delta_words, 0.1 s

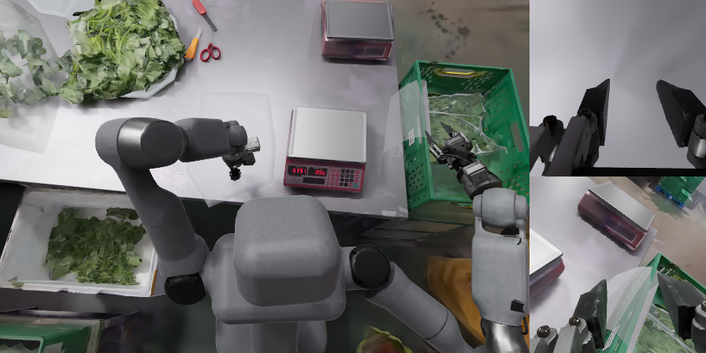R 521 767 422, -11 39 91, 75 -57 34, 44. L -110 1055 375, -6 100 -3, 27 -1 -96, 39. Camera 1075, 1 94 33, 100 -1 0

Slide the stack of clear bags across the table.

R right 0 tipaway 0 open 1 L left 23 near 2 tipaway 1 cw 3 open 1
